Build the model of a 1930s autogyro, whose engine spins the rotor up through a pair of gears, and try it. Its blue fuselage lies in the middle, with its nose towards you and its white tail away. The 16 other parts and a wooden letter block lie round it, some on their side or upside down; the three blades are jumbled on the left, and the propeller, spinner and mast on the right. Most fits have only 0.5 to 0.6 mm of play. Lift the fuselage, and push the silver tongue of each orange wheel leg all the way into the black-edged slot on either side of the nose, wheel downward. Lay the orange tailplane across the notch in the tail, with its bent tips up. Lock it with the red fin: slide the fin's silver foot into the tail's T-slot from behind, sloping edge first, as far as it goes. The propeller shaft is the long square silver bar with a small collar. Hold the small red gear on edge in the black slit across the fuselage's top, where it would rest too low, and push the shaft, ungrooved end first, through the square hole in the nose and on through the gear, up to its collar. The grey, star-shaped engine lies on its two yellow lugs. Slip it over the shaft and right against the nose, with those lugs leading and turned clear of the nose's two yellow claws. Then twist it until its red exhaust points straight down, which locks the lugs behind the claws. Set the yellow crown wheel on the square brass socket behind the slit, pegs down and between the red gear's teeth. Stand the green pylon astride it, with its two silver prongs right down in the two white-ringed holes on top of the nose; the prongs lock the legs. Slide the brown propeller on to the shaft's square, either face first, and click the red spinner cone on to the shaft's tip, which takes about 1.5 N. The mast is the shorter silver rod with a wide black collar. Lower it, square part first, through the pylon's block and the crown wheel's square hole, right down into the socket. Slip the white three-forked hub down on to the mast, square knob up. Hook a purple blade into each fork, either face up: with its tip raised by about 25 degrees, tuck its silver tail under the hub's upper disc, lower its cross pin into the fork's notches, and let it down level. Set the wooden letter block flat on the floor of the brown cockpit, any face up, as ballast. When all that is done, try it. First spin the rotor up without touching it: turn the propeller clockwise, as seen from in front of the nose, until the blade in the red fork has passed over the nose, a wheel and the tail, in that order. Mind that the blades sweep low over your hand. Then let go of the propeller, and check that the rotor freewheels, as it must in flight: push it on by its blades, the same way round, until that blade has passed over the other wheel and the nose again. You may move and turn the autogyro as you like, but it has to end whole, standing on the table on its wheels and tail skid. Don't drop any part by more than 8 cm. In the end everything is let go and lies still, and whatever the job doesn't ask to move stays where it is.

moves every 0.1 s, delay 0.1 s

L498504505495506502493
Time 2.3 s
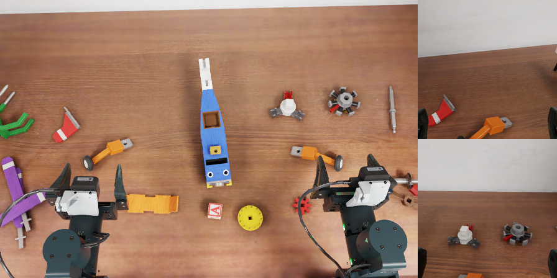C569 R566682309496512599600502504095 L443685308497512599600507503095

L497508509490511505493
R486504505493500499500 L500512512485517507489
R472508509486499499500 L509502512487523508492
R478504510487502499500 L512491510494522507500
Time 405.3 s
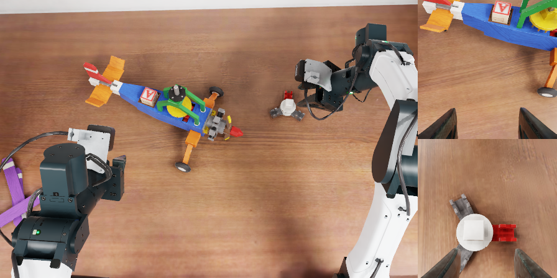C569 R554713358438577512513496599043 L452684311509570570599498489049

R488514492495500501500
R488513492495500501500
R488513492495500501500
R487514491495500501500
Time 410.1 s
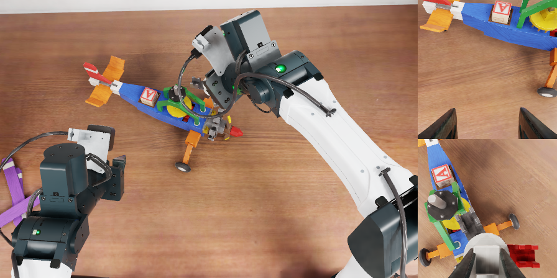C569 R499669346459579545574500567018 L452684311509570570599498489049

R472463506503524506490
R474475506502522505490
R479481507503520505490
R481482508503518505490
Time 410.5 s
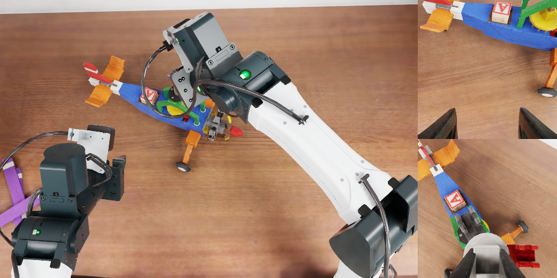C569 R489664345467579551584500554018 L452684311509570570599498489049

R484481507503516505490
R489480508504512506490
R495484508504508506490
R498487508504505505490
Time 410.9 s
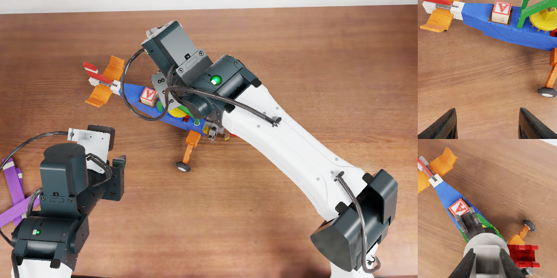C569 R484665344475579556591499542018 L452684311509570570599498489049

R499490508504504505490
R498495506503502504490
R499497504502501503490
R498494504502501504490
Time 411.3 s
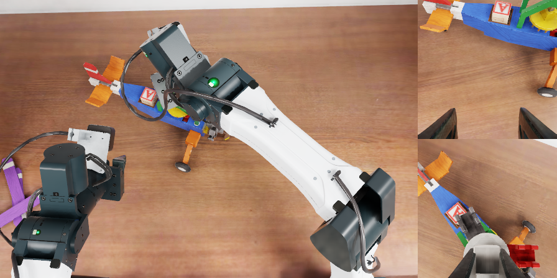C569 R484666346475578557592500540018 L452684311509570570599498489049

R498491504502501504490
R499488504503501504490
R498486504503501504490
R499486503503500504490
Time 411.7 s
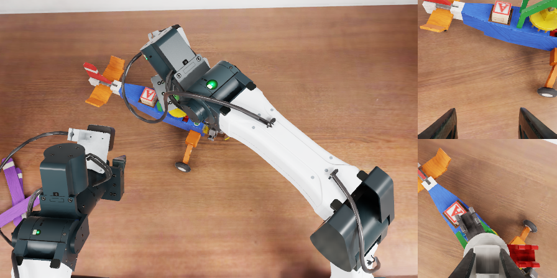C569 R484668346476578557592500540018 L452684311509570570599498489049

R498484503503500504490
R499484503503500504490
R499483503503500504490
R499484503502500504490
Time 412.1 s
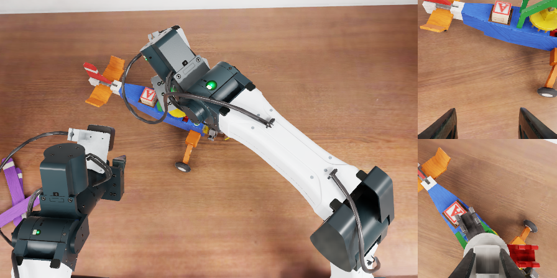C569 R484669346476578557592500539018 L452684311509570570599498489049

R499485502502500504490
R499486502502500503490
R499490500
R499491500
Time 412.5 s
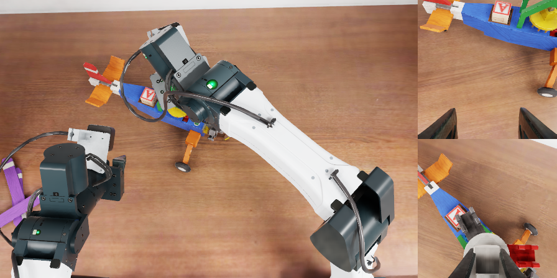C569 R483666347474577559592501539018 L452684311509570570599498489049

R500495499
R501497499
R501499498
hold
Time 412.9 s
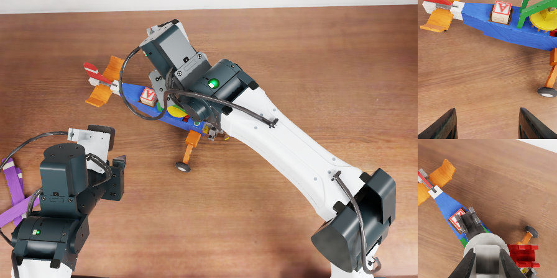C569 R483665347473576559592502540018 L452684311509570570599498489049

hold
R501502499
R501502500
R501502500
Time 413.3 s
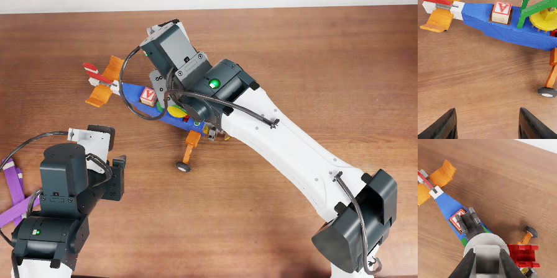C569 R483664346473576559592502540018 L452684311509570570599498489049

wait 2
R500504499
R501507499
R502509499499501499490
R502509499
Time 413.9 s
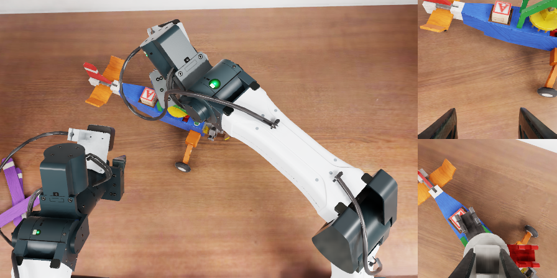C569 R483665346473576559592502540018 L452684311509570570599498489049

R501509500
R502509500
R502509500
R501509500
R501508500
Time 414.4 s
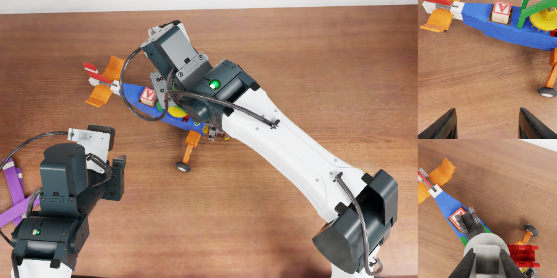C569 R483665346473576559592502539018 L452684311509570570599498489049

R501506500
R501504501
R501502501
hold
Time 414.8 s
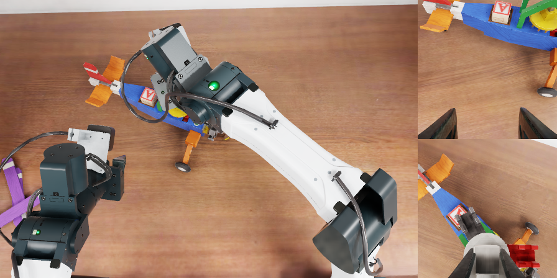C569 R484667346474577558592502539018 L452684311509570570599498489049

hold
R500503501
R500507501
R500507501
R501504500
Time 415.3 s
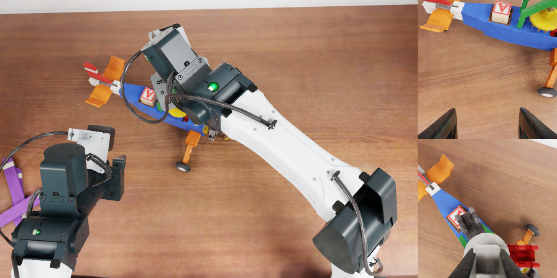C569 R483668346474577558592502539018 L452684311509570570599498489049

hold
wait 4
R500502500
R500503500
R500503500
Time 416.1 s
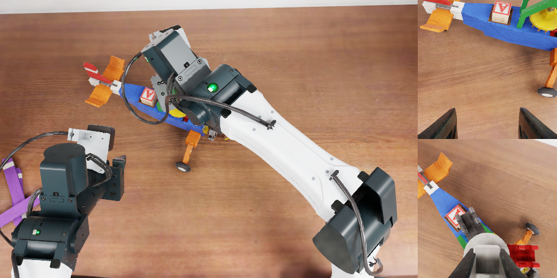C569 R483669346474577559592501539018 L452684311509570570599498489049

hold
hold
hold
R500501500
R500503500
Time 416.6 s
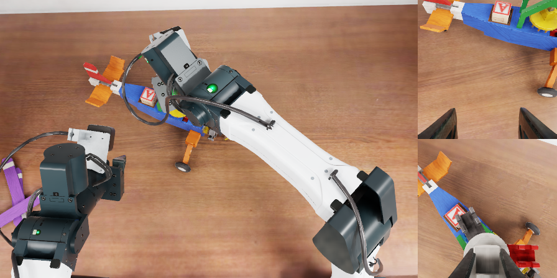C569 R483669346474577559592501539018 L452684311509570570599498489049

R500503500
hold
hold
hold
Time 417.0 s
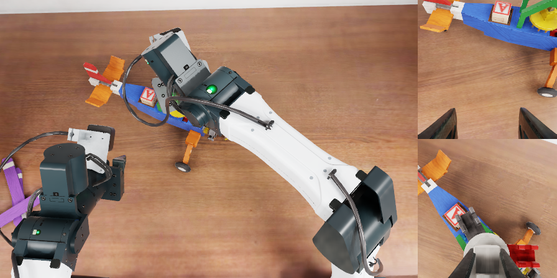C569 R483670346474577559592501539018 L452684311509570570599498489049

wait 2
R500502500
R500505500
R501508499
R500507499
R500507499
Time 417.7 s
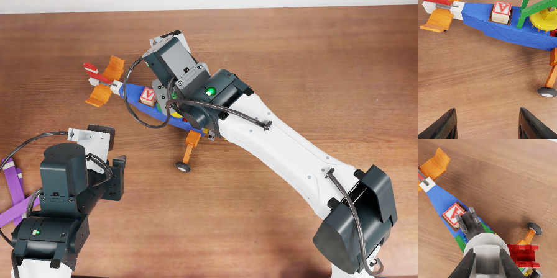C569 R483673346475577558592501539018 L452684311509570570599498489049

R500505500501500501490
R501503499
R501504499
R500504499
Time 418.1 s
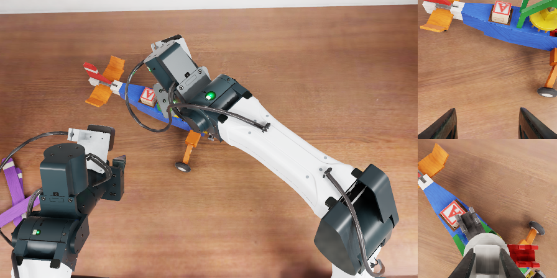C569 R483675346474576559592501539018 L452684311509570570599498489049

R500503499
R501503499
R501503500
R501503499
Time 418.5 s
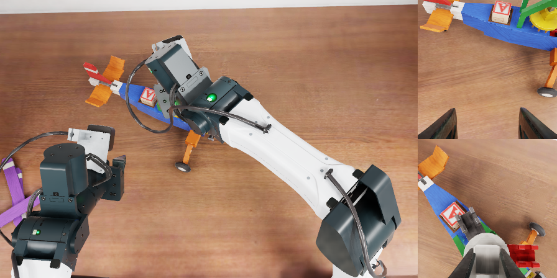C569 R483675346474576560592502539018 L452684311509570570599498489049

R500503499
R500503499
R500502499
R500502500
R500502500
R500502500
R500502499
hold
R500502500
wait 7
R500501500500500500523
R500502500500500500523
R500501500500500500518
hold
hold
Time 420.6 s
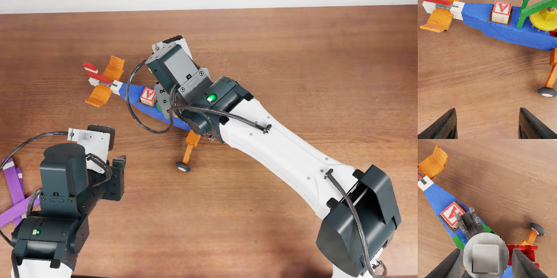C569 R483676346474576560592502539039 L452684311509570570599498489049

hold
L493502499500492499500
L486504497500484499500
L480507495499478498500
L477510494498474498500
R501496497 L476514492497473497500
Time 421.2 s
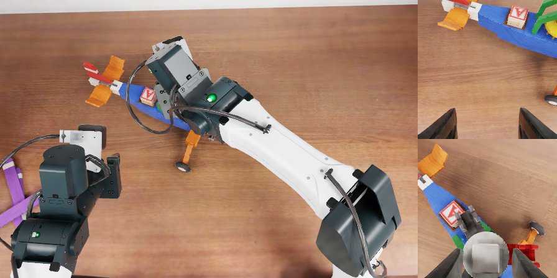C569 R484676346474576559592502539039 L448683311500570572600497503049

R502492494 L475516491497472498500
R505487491 L474517491497471498500
R506480488 L474516491497471498500
R507471484 L473516490497471498500
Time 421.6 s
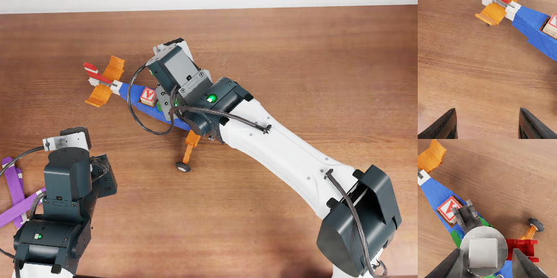C569 R485677345475578558592501538039 L441685310484570570596494528049

R507465480503500503500 L474517490496471498500
R505470486503500503500 L474516491497471498500
R503479492503501502500 L474514491498471498500
R502489497 L474512491499471499500
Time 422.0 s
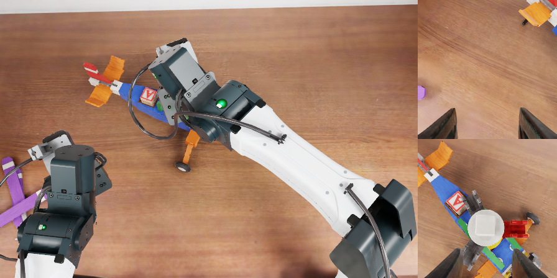C569 R486670340474577559592502539039 L434688307468573561584492553049

R501493498 L474510492499471499500
R501492498 L473507492499470499500
R501493498 L472504493500470499500
R500492498 L473500496503470499500
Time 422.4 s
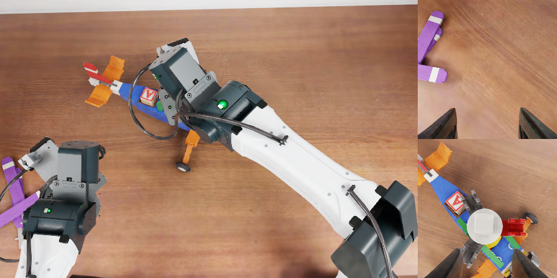C569 R487669340474577559592501538039 L427694304454577544564495577049

R501492499 L473500496503470500500
R501493499 L474501495502471500500
R500494500 L475500495502471500500
R500497500 L475501495502471500500
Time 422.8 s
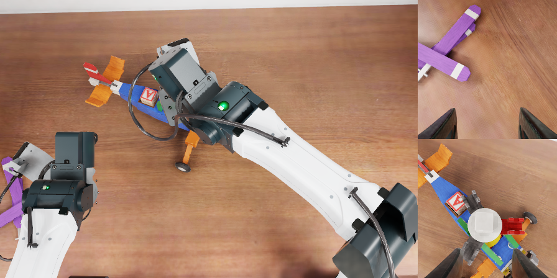C569 R487668340474576560592501538039 L420696302446579530543496590049

L476501495502471501500
L476502495502472501500
L476502495503472501500
L476502495502472501500
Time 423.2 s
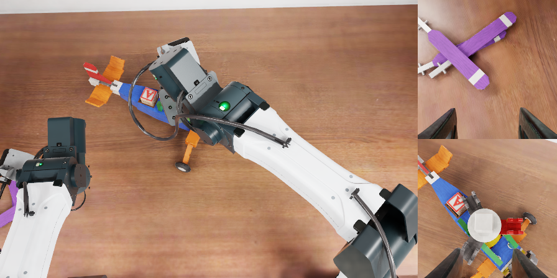C569 R487667340474576560593502538039 L413698300441580511513496599049

L476502494501472501500
L477503495501472501500
L477503495502472501500
L477504495502473501500
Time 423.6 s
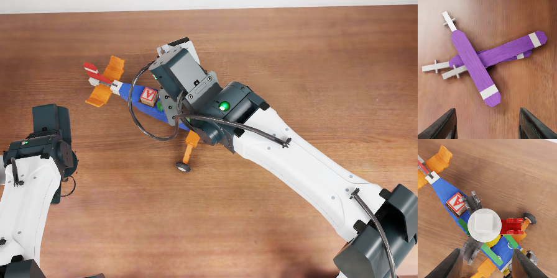C569 R487667340474576560592502538039 L407700298442581494488498599049

L478504495501473501500
L479505494500473501500
L480506495501473501500
L486504497501481501500
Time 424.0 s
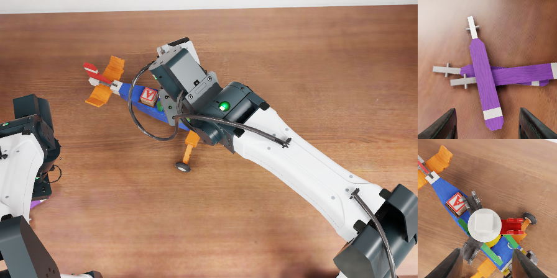C569 R487667340474576560592502538039 L400701296446581477461500592049

L490507497502488501500
L492509497501493501500
L492511496500495500500
L493512495498496500500
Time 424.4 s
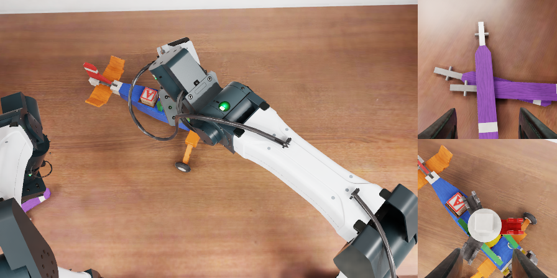C569 R487667340474576560592502538039 L396703295449581472449498586049

L494512494498497500500
L495513493497497500500
L495513492497498499500
L496514490496498499500
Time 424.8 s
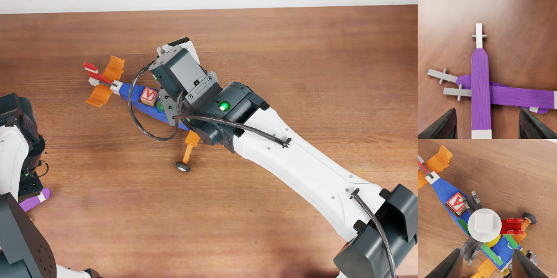C569 R487667340474576560592502538039 L394704295450582472446496584049

L498512490496499499500
L500511491495500499500
L501509492495500499500
L501509492496500499500
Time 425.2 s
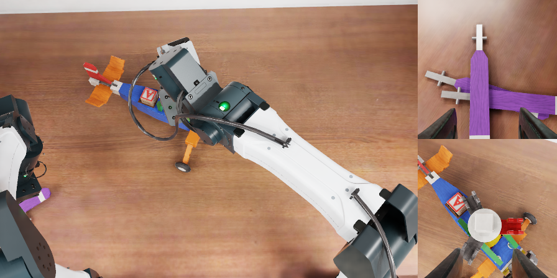C569 R487667340474576560592502538039 L393705295450582471445496583049

L501508493496500499500
L501508493496500499500
L501507494496500499500
L500504495
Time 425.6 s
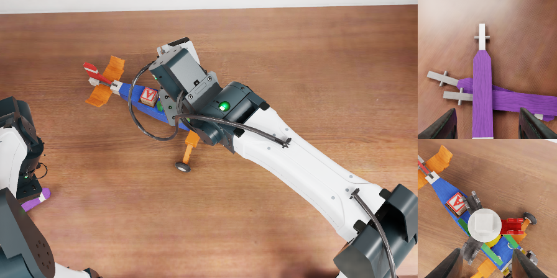C569 R487667340474576560592502538039 L393707293451581469444498583049

L500502497
hold
hold
hold
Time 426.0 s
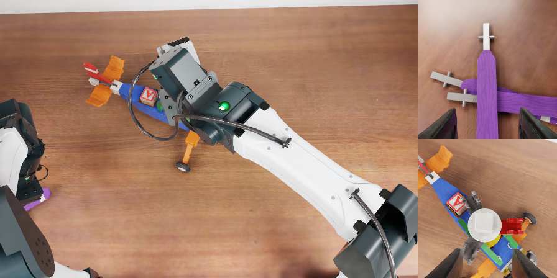C569 R487667340474576560592502538039 L393708293451581468444499583049

hold
L494508497
L488516493
L485522489
L485523488497501500500
L486522489497501500500
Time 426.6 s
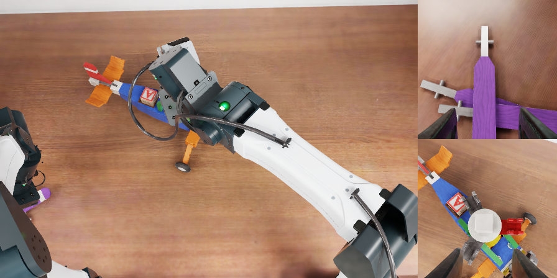C569 R487667340474576560592502538039 L389714290451581469443497582049

L488519491497502500500
L490515492497502500500
L492511494
L494509495
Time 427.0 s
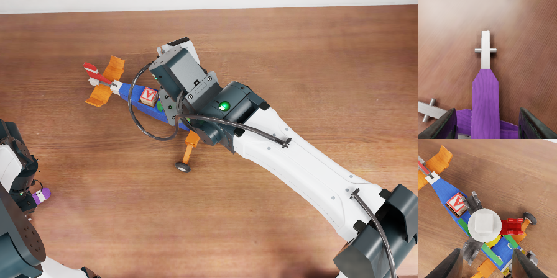C569 R487667340474576560592502538039 L385720288450580468444498583049

L495508496
L496505497
L496505498
L495505498
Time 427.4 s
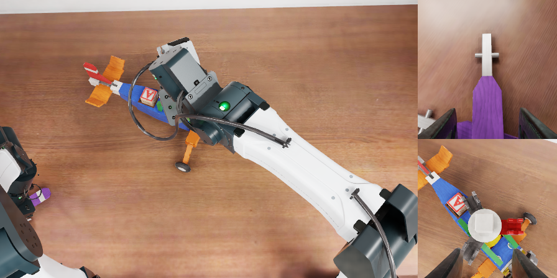C569 R487667340474576560592502538039 L384722287450580467444499583049

L495506498
L496506497
L498504499
hold
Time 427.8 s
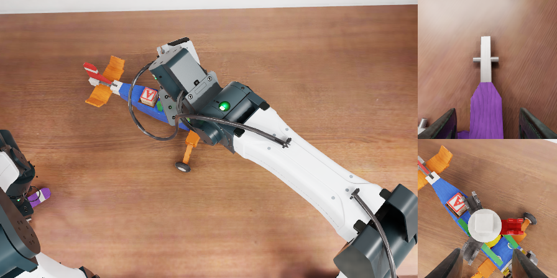C569 R487667340474576560592502538039 L382724286450580467444499583049

hold
hold
hold
hold
L500500500500500500460
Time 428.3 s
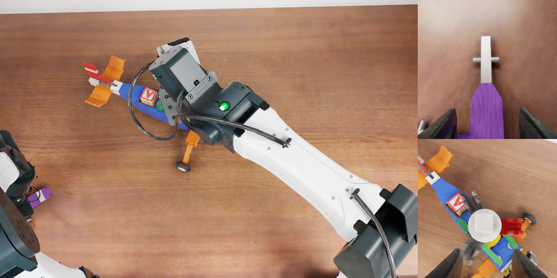C569 R487667340474576560592502538039 L382725286450580467445500583049

L500500500500500500460
L500500500500500500472
L500500500500500500476
L500500500500500500476
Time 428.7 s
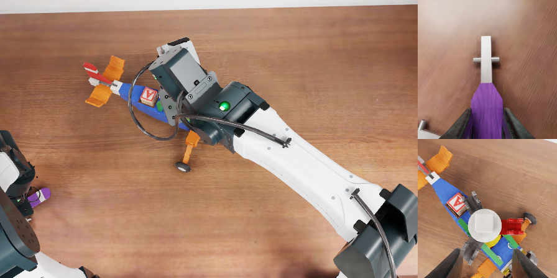C569 R487667340474576560592502538039 L382725286450580467445500583025

L500499500500500500476
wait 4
R514501495499501500500 L500493500
R528501491499503500500 L500487500
R529502490499503500500 L499486502
R535500490499504500500 L498481506503501502490
R540504489498505499500 L499476509504503502490
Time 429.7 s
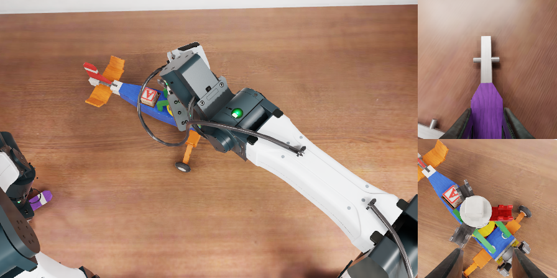C569 R492666337474576560593502537039 L383724284452580465445503583025

R542508488497505498500 L499474511504503502490
R544507487498506499500 L505474515504508502490
R546508485497505498500 L511475518503512501490
R544509486497505498500 L515476519503514500490
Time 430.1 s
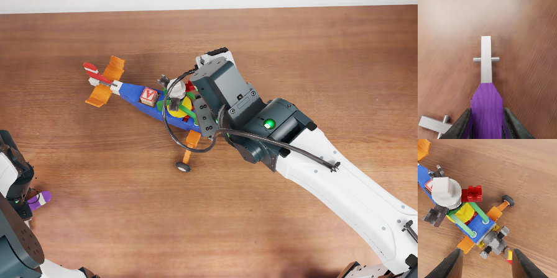C569 R504665333477576561595503532039 L385720284451580466448504585025

R544509485496505498500 L519479516502515499490
R545512484496505497500 L523481515501517498490
R543512484496504497500 L525483513500517497490
R543512484496504497500 L526483512500517496490
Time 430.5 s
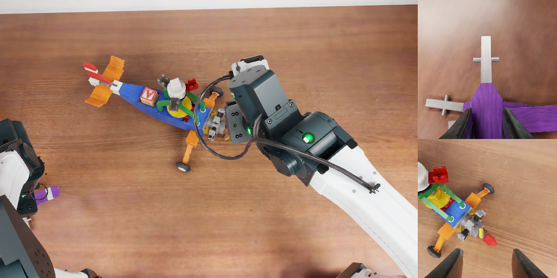C569 R517665329481576562597503526039 L390713289446580475462504593025

R544512483496503497500 L527483512500518496490
R542513484495503497500 L527484512500517496490
R542512483495503497500 L528484512500518496490
R542513483495503497500 L528484512500518496490
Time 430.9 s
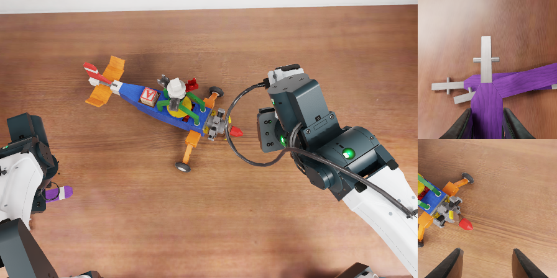C569 R533664324485577562598503520039 L399708293444581483482508598025

R539514483496502497500 L527484512500517496490
R525513488496500497500 L530482513500519495490
R512514492496499497500 L534479516500522495490
R504515495495498498500 L538474521501524494490
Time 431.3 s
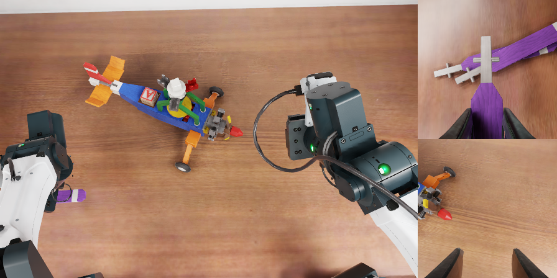C569 R542664321488577562599503516039 L407705294445583489499512599025

R504515495495499498500 L539472524502525494490
R504515496495500498500 L539470525503525494490
R505515496496500498500 L539470523502525494490
R504512497497500498500 L540470523502525493490
